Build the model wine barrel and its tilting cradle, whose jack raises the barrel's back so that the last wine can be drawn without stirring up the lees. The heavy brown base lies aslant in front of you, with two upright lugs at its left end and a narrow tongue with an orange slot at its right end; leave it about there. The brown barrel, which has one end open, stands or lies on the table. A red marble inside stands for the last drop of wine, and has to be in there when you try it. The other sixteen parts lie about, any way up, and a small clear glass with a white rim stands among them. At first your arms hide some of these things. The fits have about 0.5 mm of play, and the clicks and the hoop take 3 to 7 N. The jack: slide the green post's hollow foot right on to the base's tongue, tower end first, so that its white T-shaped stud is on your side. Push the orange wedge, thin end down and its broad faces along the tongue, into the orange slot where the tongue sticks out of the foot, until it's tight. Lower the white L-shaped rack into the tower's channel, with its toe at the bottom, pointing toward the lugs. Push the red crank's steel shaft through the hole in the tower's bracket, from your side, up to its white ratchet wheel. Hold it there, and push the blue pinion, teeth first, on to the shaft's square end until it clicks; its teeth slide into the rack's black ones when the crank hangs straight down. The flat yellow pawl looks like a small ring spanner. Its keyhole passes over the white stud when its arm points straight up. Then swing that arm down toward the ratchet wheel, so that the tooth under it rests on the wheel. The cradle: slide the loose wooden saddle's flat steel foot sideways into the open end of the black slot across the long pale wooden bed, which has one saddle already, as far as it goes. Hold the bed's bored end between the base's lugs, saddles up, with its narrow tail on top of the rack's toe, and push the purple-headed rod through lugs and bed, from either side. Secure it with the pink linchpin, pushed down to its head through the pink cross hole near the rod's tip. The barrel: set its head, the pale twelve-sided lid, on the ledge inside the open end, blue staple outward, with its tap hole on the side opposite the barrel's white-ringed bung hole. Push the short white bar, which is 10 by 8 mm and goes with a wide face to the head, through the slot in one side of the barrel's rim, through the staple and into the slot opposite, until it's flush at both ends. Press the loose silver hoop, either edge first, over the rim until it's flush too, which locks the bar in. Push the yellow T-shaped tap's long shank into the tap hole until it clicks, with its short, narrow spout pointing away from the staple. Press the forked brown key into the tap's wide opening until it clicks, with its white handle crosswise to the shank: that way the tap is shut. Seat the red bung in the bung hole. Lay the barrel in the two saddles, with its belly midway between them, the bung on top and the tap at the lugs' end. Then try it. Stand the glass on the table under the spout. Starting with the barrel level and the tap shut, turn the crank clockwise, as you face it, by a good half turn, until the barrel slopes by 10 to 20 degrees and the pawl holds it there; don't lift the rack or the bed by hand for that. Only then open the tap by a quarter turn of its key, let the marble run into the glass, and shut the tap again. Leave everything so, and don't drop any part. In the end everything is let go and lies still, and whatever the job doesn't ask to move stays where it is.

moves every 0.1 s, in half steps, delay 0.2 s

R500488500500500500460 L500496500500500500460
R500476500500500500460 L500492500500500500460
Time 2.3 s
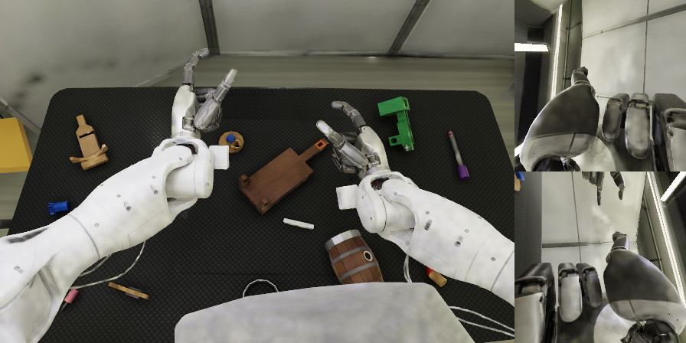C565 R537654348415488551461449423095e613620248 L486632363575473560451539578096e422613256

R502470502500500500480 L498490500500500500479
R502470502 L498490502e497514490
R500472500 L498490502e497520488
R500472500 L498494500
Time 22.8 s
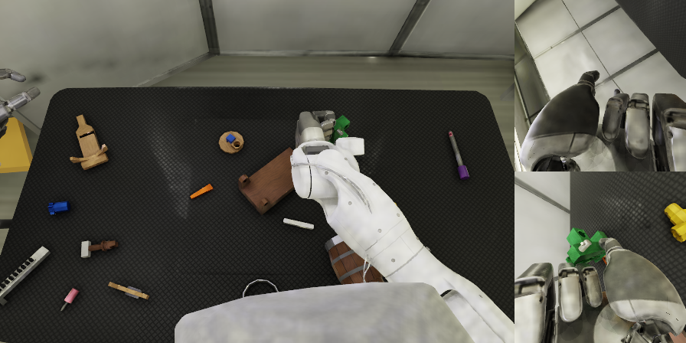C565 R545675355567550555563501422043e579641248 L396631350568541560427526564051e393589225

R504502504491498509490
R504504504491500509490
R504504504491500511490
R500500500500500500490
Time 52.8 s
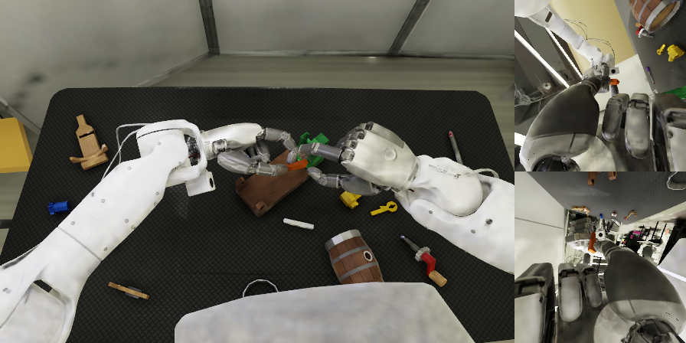C565 R524635315419553524537579451021e625601244 L516640316583519448546529584007e423623250

R496502502
R496502500
R494502499e498514498
R494502499e498516498
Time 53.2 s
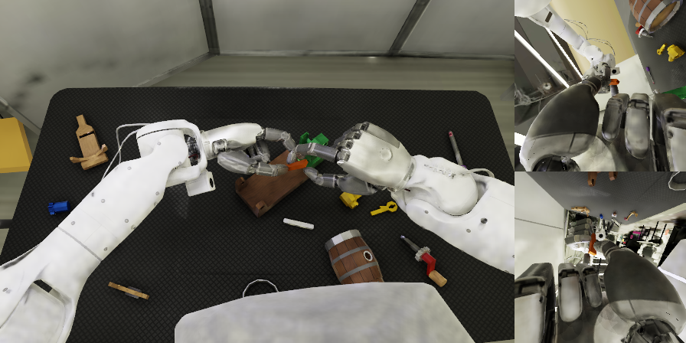C565 R522636315419553524537579451021e624602245 L516640316583519448546529584007e423623250

R496504500500500502491
R494500499500500500491
R494500497500500500493
R496500500
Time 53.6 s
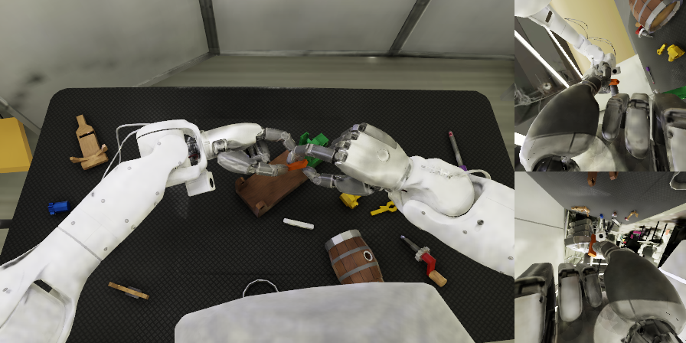C565 R521636315419553524537579451013e624604245 L516640316583519448546529584007e423623250

R498500500500500500495
hold
hold
hold
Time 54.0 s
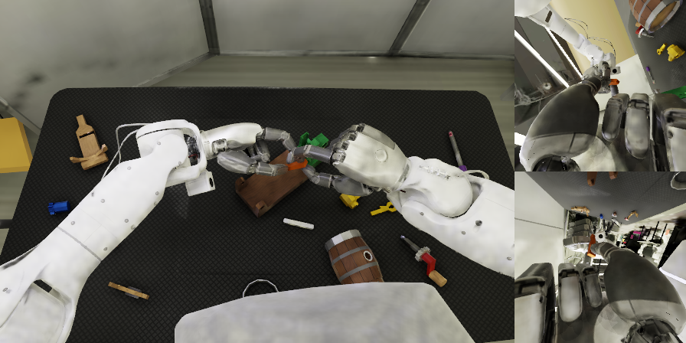C565 R521636315419553524537579451008e623604245 L516640317583519448546529584007e423623250

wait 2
L500500500500500500514
L500500502500500500508
L498502502500500500511
L496502502500500500507
L494502501
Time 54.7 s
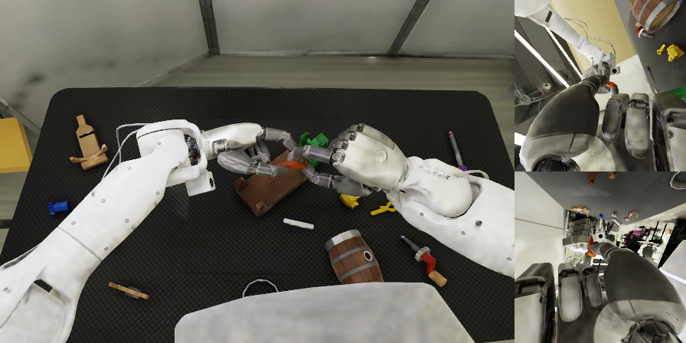C565 R521636315419553524537579451007e623604245 L516640317583519448546529584013e423623250

L494502501
L487500507
L479498512
L475496516500500500507
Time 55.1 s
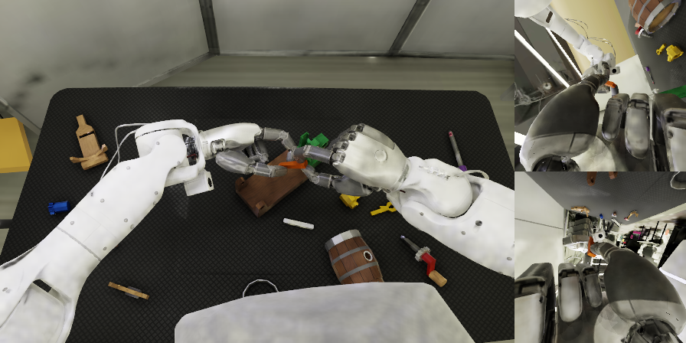C565 R521636315419553524537579451006e623604245 L515641317583519448546529584017e423622250

L475494516500500500507
L477494516
L477494516
L487496509
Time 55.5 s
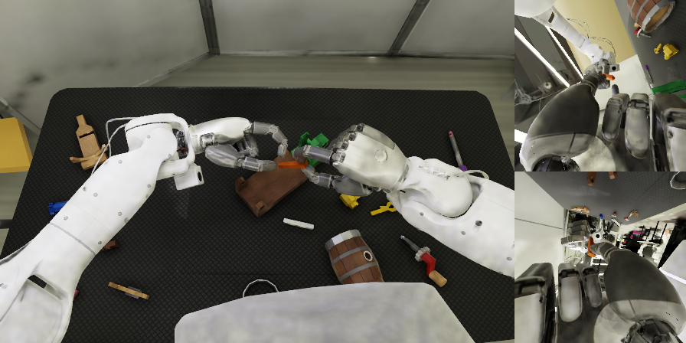C565 R521636315419553524537579451006e623604245 L510640320583519448546529584023e422621250

L496452504
L498406500
L496436502
L498486502
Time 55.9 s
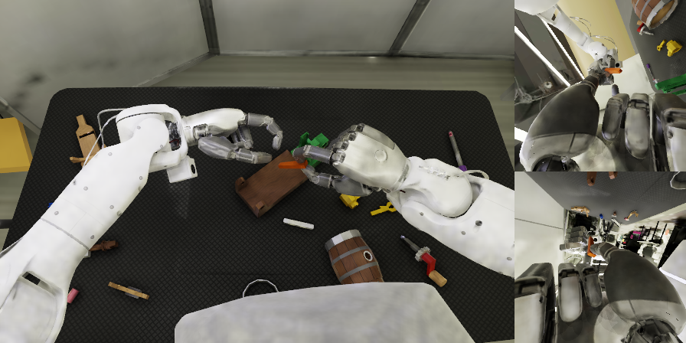C565 R521636315419553524537579451006e623604245 L508636321583519448546529584023e421619251

hold
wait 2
L491508509502494500500e497506494
L469530527508480503500e490516479
L436556549514462505500e480528458
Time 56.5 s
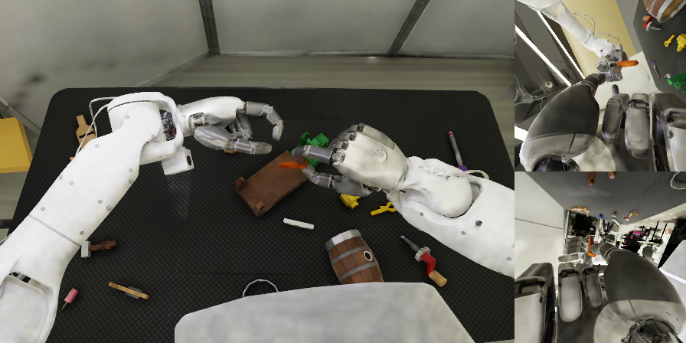C565 R521636315419553524537579451006e623604245 L508628321584519448545529584023e419618250

L400578562517448510500e471536441
L370590563521440516500e468536429
L349590553522438522500e467530423
L338580536522442526500e469522423
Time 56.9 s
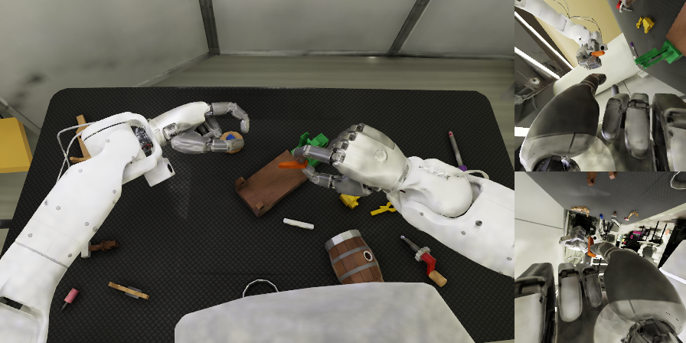C565 R521636315419553524537579451006e623604245 L491641332593529479516520597023e415623241

L348564521522452528500e472514431
L377544509518464524500e479506446
L425522503511478515500e487502467
L472508500503492506500e495500488
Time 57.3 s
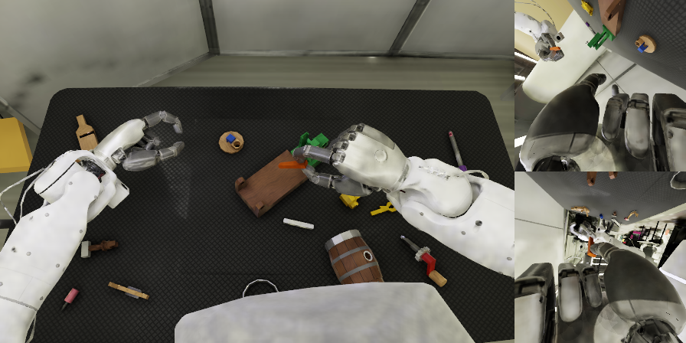C565 R521636315419553524537579451006e623604245 L462655339588545518478504597023e410628227

L494500499
hold
hold
hold
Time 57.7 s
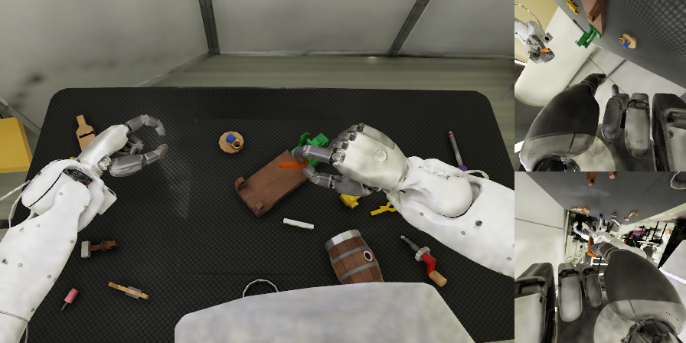C565 R521636315419553524537579451006e623604245 L453658339582549528469498595023e408628223

R500504504e498500502
R501514516499500490497e493498509
R501526532496498480497e484494521
R502532548492500471497e477490530
R507536559489502463497e471486536
R514536567488502459497e464482539
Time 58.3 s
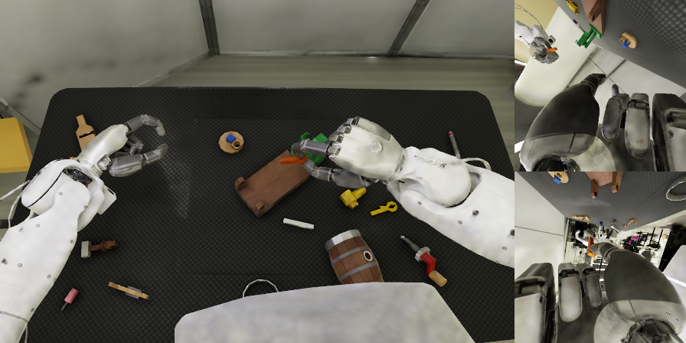C565 R521640320425562523545573449006e621603248 L453658339582549528469498595023e408628223

R522530572484504456497e460478543
R528520573482508456497e456472542
R534506571482512456497e454468540
R536494565482514458497e452466538
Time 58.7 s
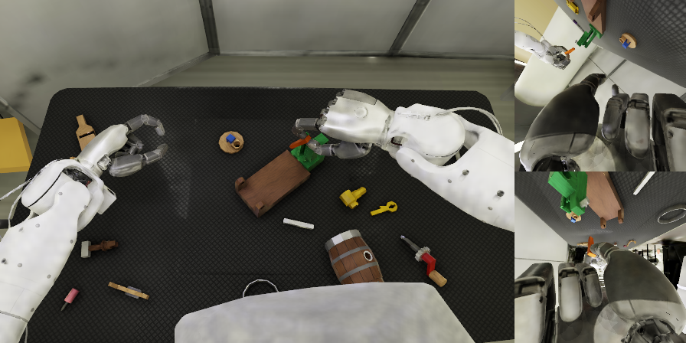C565 R526648335449584517563550440006e613599256 L453658339582549528469498595023e408628223

R537484555481514462497e453464534
R536476545483516468497e455466528
R533470537484516475497e462470523
R526470526486514479497e466474517
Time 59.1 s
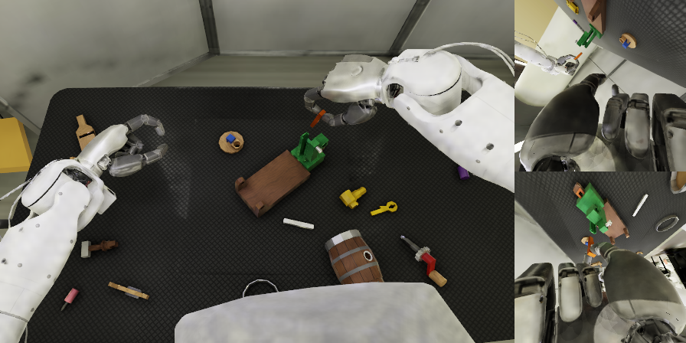C565 R533647347474596509567524429006e605593263 L453658339582549528469498595023e408628223

R517474516489510485497e475480512
R509484507493506491497e485488507
R504496502e494496501
hold
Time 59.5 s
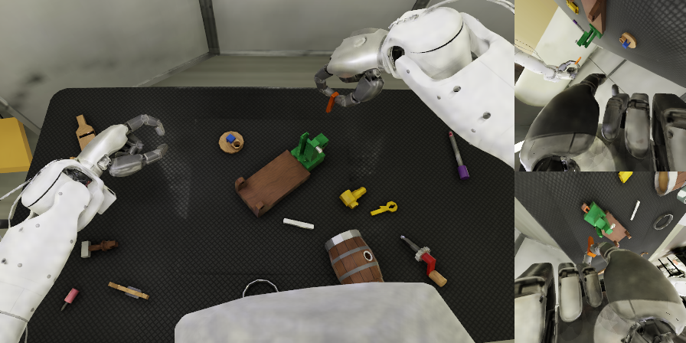C565 R539641353490600500561506421006e598587267 L453658339582549528469498595023e408628223

hold
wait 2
R498544504e492522503
R497638508e471570508
R496710498e455604504
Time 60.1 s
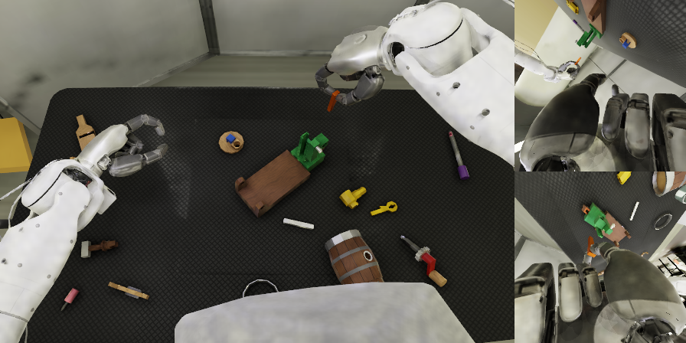C565 R540642354492600499560504420006e596589268 L453658339582549528469498595023e408628223

R495678484e462588497
R495578488e484540497
R498514498
hold
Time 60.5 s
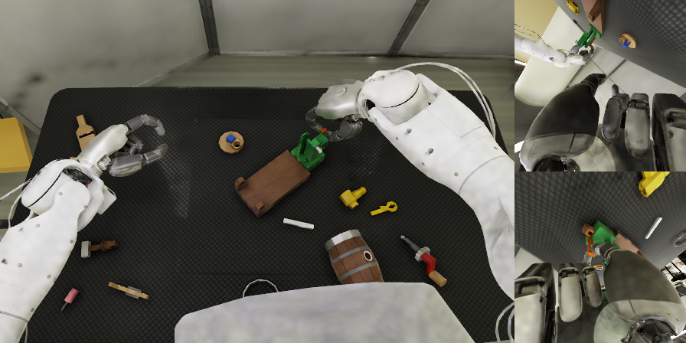C565 R539674353492600499560504420006e589603268 L453658339582549528469498595023e408628223

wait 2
R502502502
R502506502500498500497
R500508500
R500506500498498498497
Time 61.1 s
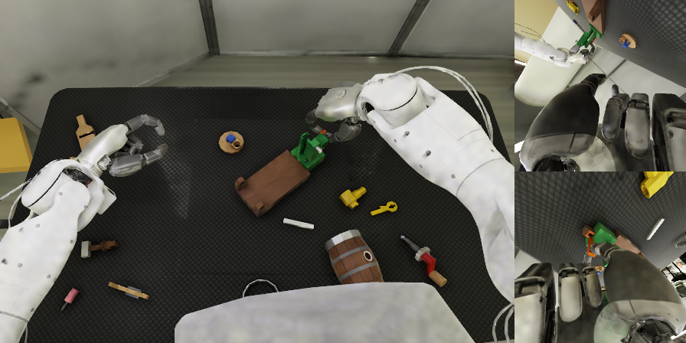C565 R539676353492600499561504420006e589604268 L453658339582549528469498595023e408628223

R500506500
R498506498
R500508498
R502506500
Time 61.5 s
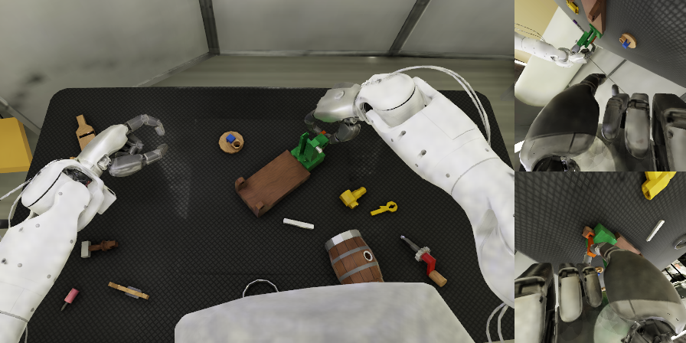C565 R539677353493600498561503421006e587605269 L453658339582549528469498595023e408628223

R500506500
R500506500
R500508500
R498506500
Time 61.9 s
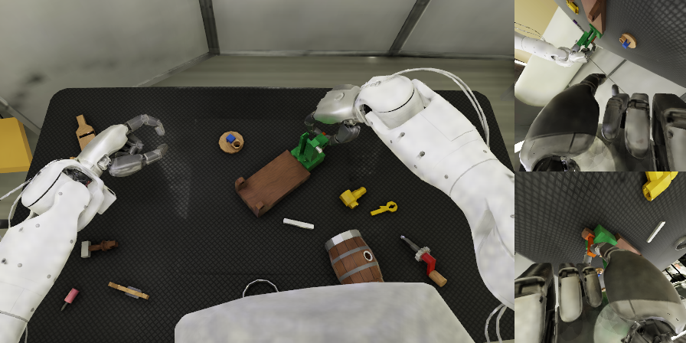C565 R539678353493600498561503421006e587606269 L453658339582549528469498595023e408628223

R500500500
hold
hold
hold
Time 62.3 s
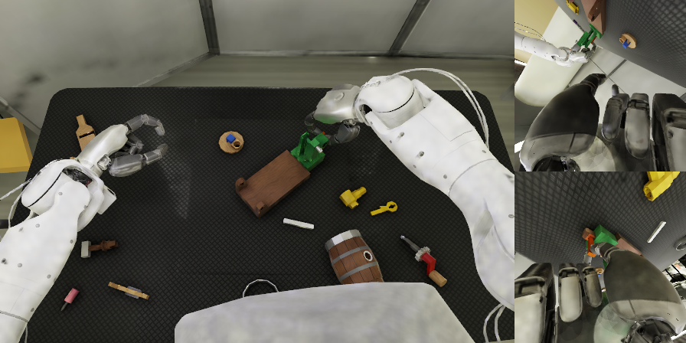C565 R539678353493600498562503421006e586606269 L453658339582549528469498595023e408628223

hold
R500500500
R498498500
R498500500
R500504500
R500508500
R498506500
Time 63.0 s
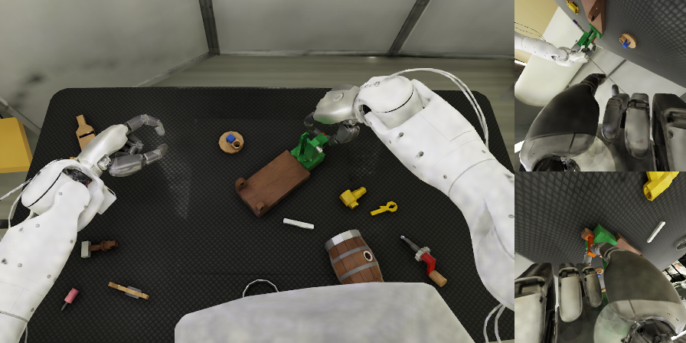C565 R539678353493600498562503421006e586606269 L453658339582549528469498595023e408628223

R498504500
R500506500
R500508498
R498508498
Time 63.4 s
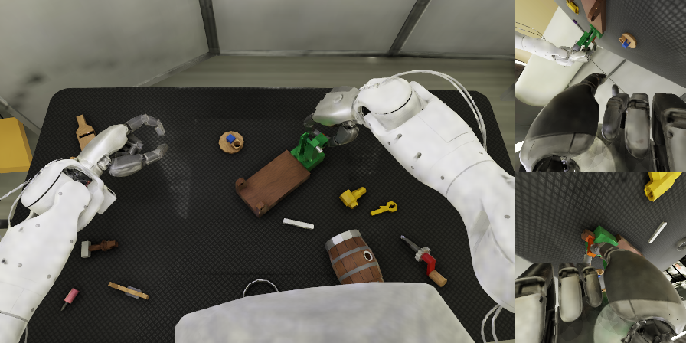C565 R539680353493600498561503421006e586606269 L453658339582549528469498595023e408628223

R498508500
R500508500e492494503
R500506500e494494503
R500506500
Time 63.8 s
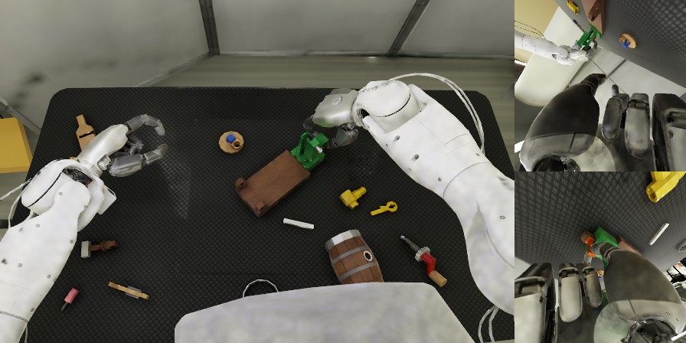C565 R539681353493600498561503421006e585607269 L453658339582549528469498595023e408628223

R498508500
R498508500
R500508500
R500500500
